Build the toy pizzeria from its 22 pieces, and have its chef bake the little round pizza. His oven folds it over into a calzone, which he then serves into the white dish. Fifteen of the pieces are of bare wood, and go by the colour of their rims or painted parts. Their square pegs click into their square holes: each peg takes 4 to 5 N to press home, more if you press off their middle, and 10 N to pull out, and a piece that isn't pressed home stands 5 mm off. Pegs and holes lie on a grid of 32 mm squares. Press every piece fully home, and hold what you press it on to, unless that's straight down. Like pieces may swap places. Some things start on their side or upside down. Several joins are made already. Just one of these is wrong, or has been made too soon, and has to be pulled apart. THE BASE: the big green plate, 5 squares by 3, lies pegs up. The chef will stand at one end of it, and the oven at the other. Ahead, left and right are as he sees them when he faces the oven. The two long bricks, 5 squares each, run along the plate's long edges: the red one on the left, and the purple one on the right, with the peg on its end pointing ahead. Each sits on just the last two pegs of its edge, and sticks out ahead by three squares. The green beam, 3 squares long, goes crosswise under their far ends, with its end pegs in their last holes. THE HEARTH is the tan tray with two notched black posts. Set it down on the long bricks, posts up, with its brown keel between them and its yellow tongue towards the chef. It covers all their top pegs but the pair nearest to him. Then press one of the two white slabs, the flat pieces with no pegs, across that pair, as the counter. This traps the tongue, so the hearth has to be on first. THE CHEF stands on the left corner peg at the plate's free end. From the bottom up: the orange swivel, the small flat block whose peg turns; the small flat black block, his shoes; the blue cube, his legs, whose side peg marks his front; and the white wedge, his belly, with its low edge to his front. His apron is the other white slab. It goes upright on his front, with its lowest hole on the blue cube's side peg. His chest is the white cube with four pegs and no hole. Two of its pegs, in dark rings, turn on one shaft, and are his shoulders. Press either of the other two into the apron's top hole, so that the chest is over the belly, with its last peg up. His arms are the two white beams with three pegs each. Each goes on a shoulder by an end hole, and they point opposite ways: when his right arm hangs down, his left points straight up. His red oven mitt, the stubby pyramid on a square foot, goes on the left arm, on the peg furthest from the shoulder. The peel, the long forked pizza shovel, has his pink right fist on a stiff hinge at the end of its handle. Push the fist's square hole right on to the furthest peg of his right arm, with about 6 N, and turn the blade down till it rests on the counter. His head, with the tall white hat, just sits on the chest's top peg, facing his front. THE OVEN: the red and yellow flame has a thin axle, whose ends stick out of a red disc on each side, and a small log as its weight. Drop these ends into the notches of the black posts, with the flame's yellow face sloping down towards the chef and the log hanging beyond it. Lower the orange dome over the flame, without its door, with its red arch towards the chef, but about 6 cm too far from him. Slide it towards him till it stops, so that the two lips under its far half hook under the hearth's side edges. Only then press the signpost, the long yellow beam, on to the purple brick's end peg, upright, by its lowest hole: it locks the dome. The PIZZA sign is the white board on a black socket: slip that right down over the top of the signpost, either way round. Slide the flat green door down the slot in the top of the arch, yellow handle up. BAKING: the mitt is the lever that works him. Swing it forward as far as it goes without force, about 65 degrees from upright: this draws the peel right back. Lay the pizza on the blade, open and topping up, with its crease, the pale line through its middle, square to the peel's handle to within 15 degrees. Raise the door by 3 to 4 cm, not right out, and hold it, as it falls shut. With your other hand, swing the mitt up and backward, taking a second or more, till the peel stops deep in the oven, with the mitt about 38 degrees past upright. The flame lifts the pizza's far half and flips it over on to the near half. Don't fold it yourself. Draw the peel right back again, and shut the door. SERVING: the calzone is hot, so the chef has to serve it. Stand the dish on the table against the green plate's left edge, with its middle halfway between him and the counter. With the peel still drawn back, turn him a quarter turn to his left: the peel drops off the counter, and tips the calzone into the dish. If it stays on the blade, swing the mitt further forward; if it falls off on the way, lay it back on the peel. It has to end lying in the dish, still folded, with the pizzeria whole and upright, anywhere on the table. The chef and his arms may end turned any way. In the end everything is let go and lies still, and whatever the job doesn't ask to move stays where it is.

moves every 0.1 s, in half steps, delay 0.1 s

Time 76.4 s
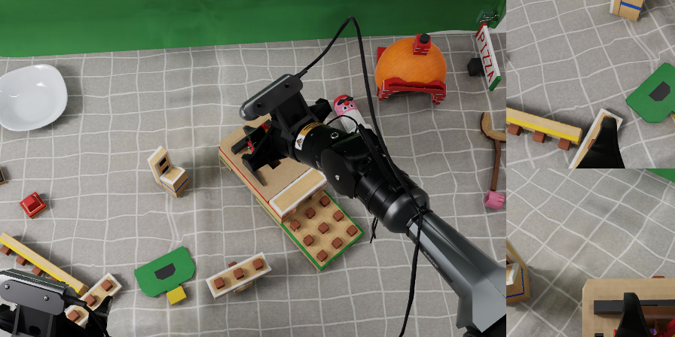C568 R501702350454568557577500563042 L444695285519572567596500473057

R494508500
R494508500
R496508500
R496506500
R496506500
R496506500
R496508500
R496508500
R496506498
R496506498
R496506498
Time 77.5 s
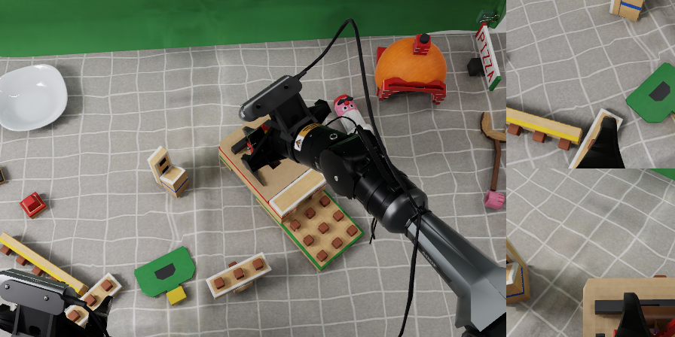C568 R500702350453568557577500563042 L444695285519572567596500473057

R496504500
R498504500
R498504500
R498504500
R498504500
hold
R498504500
R498504500
hold
hold
hold
R498504500500500498490
R498506498
R498504498
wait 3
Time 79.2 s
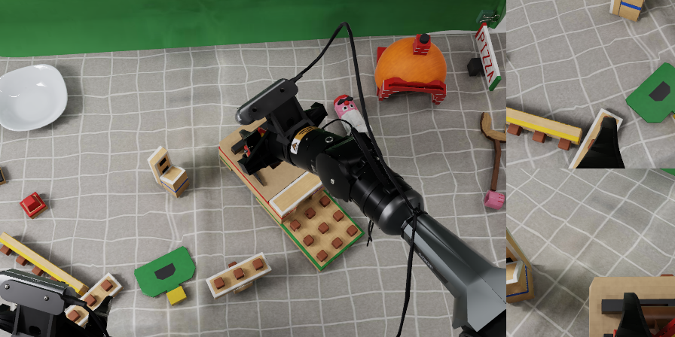C568 R499703350453568556577500564042 L444695285519572567596500473057

hold
R502504502
R502506502
R502508500
R502510500
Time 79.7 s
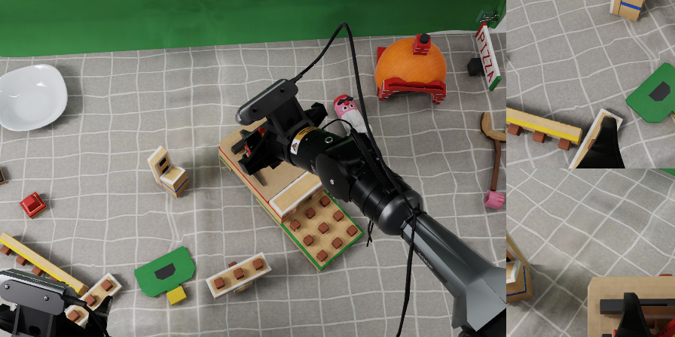C568 R499704350454568557577500563042 L444695285519572567596500473057

R502510500
R500510502
R500510500
R500510500
R502510498498498498490
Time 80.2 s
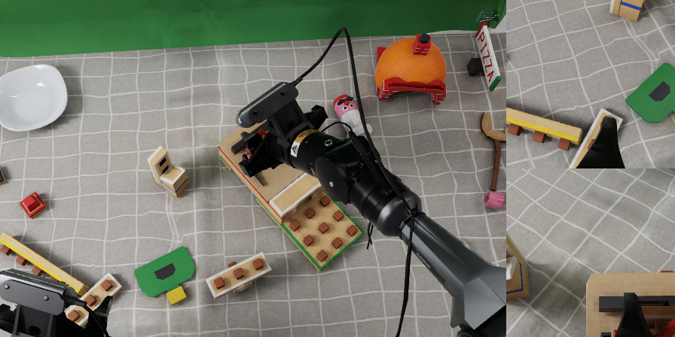C568 R500706350454568557578499563042 L444695285519572567596500473057

R502510498498498496490
R502508498
R500506498
hold
hold
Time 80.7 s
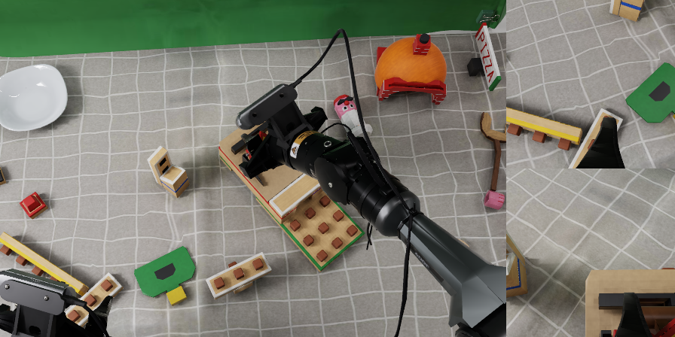C568 R500707350455569557577499564042 L444695285519572567596500473057

hold
hold
hold
hold
hold
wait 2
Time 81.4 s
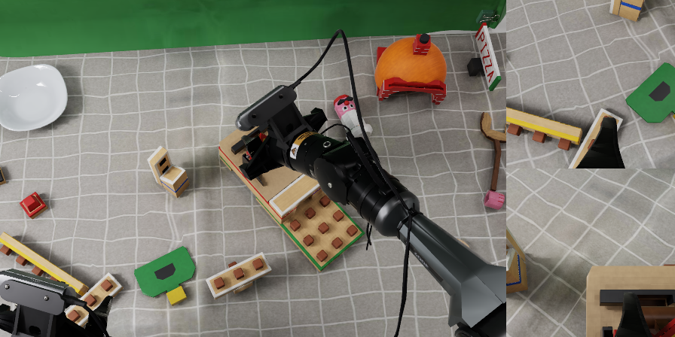C568 R500708349455570556577499564042 L444695285519572567596500473057

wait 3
R500504502
R500510500
R500510500
R502512502502500502490
R502518500
R502516500
R502512500
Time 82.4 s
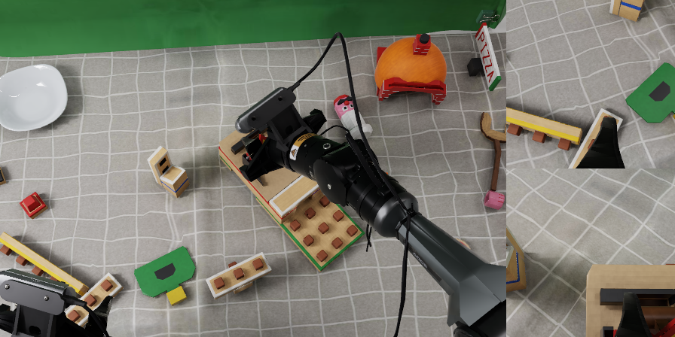C568 R500709349455569556576498564042 L444695285519572567596500473057

R502508500
R502506500
R502506500
R502504500
hold
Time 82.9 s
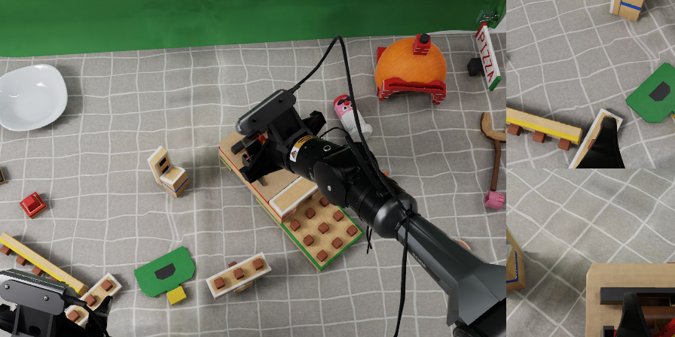C568 R500710349454569556577498564042 L444695285519572567596500473057

hold
hold
R502502500500502500514
hold
hold
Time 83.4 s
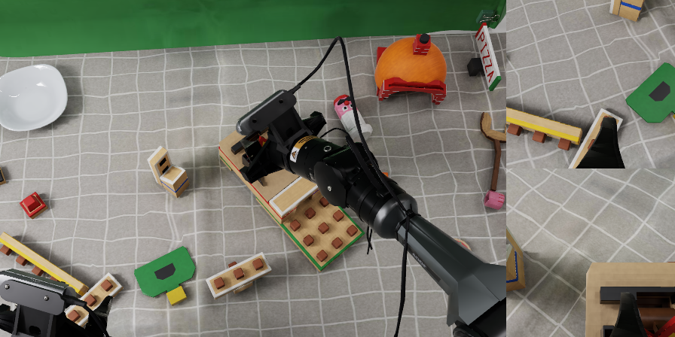C568 R500710350454569557577499564054 L444695285519572567596500473057

R502502500500500500491
R502502500500500500491
hold
hold
hold
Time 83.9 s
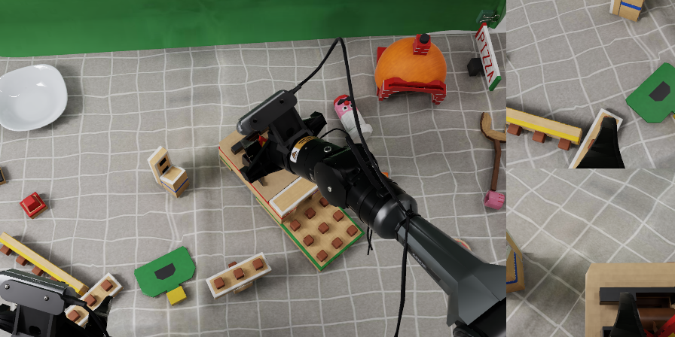C568 R500710350454569557577499564046 L444695285519572567596500473057

hold
R511486487
R520472473
R543456487506508506500
R560446508513516513500
R574450529519522517500
R579456540521526518500
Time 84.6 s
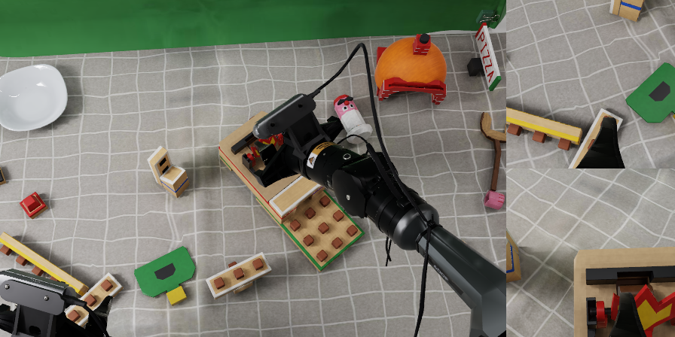C568 R508705348455565562581500559046 L444695285519572567596500473057

R573462537519526515500
R571468537517526513500
R575472540517528511500
R577474540517528509500
R579480542520528507500
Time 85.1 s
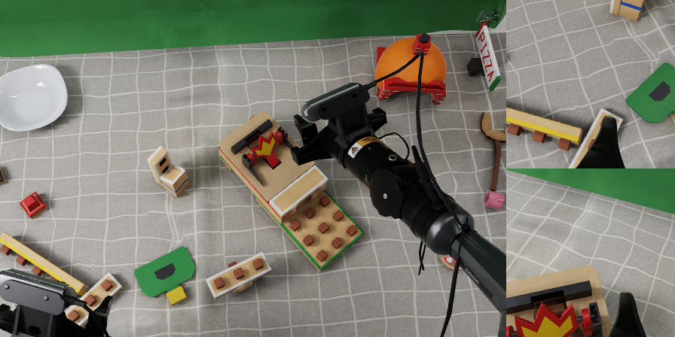C568 R524702356464553577591501542046 L444695285519572567596500473057

R579484544520528507500
R581486546518530507500
R554490532512520507500
R552504534510520503500
R557514538510522501500
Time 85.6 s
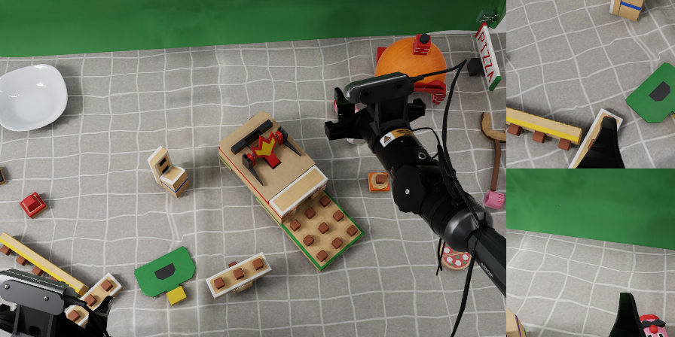C568 R537699364476543587596501527046 L444695285519572567596500473057

R571520547512526501500
R556514536510520503500
R556512536510518501500
R559510540512520503500
R569514547516524503500
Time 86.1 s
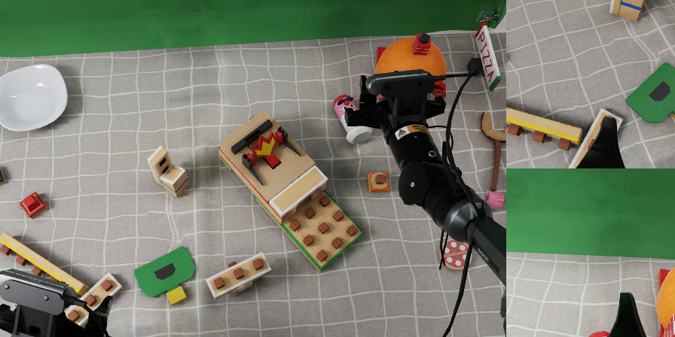C568 R548704371489538592599500512046 L444695285519572567596500473057

R553506538514518503500
R550504532512516503500
R544502527512514503500
R544502527512514501500
R540502525510514501500
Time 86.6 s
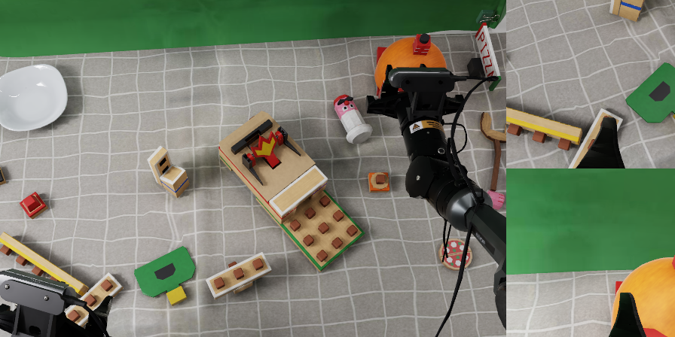C568 R561708378502530595600499498046 L444695285519572567596500473058

R533500520510510501500
R521498516508508503500
R515496517506504502500
R509496519
R509496521
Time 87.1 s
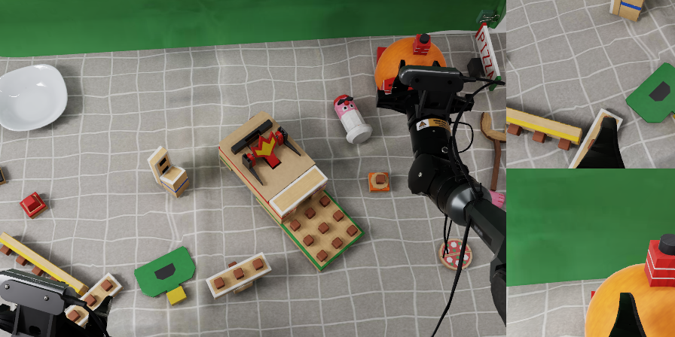C568 R565709380507527596600499493046 L444695285519572567596500473058

R506498523504502502500
R502498522
R503500520
R503498512
R501498508
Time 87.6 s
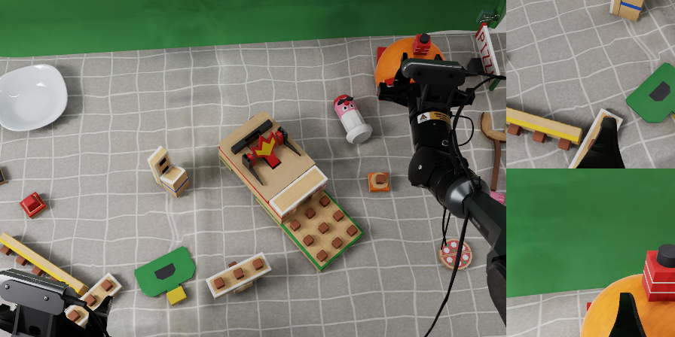C568 R567709384508526596600500492046 L444695285519572567596500473058

R500498506
R498498506
R500496504
R500496504
R498498504
R498498504
R498496504
R498496504
R498496504
R498498504
R500498504
R498498504
R498498504
R503500516
R506504527
R504504524
R502506522
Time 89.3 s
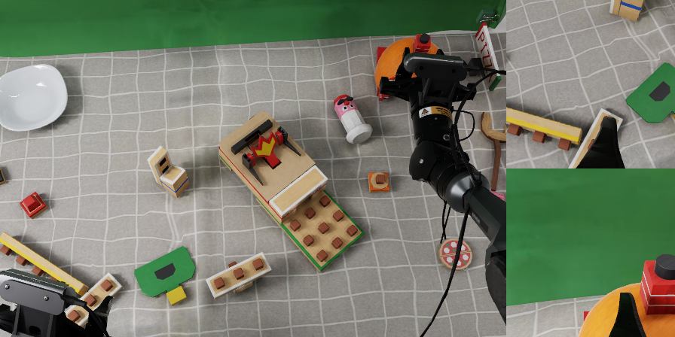C568 R568710387508525596600501491046 L444695285519572567596500473058

R499504520
R499506520
R499506520
R501506520
R501504514
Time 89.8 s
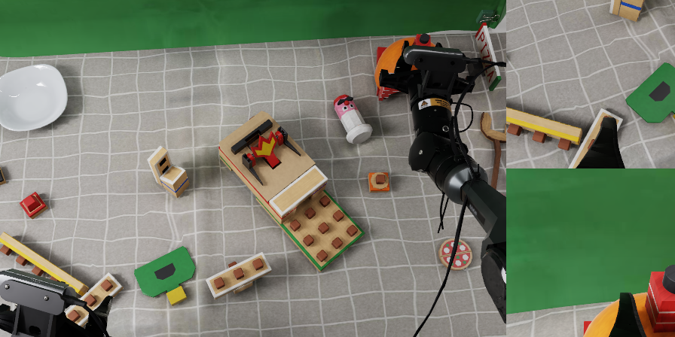C568 R568711390508525597600501492046 L444695285519572567596500473058

R501502512
R501502512
R501502510
R500502506
R500502504500500500463
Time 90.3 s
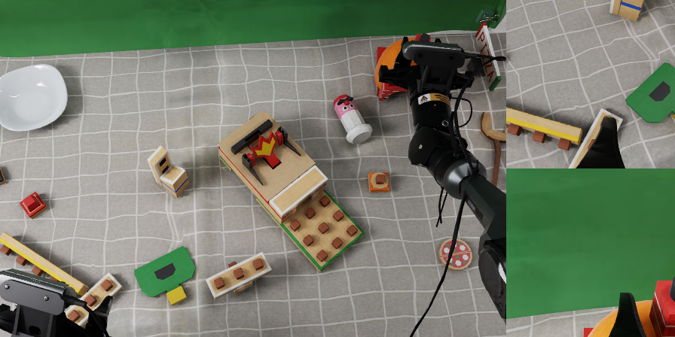C568 R568711393508525597600501492046 L444695285519572567596500473058

R500500502500500500463
R500500502500500500478
R500500502500500500488
R500500502500500500488
R500500502500500500488
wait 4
R500478500
R500456500
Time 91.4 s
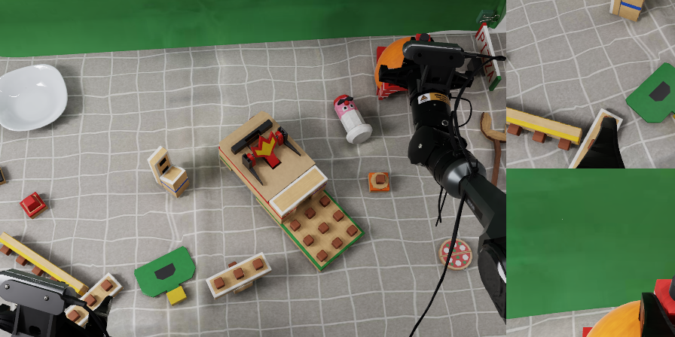C568 R568711393508525596600501492022 L444695285519572567596500473058

R472438498502492500490
R446420498506484502490
R428412499510478505490
R412412496514474505490
R408416493514474505490
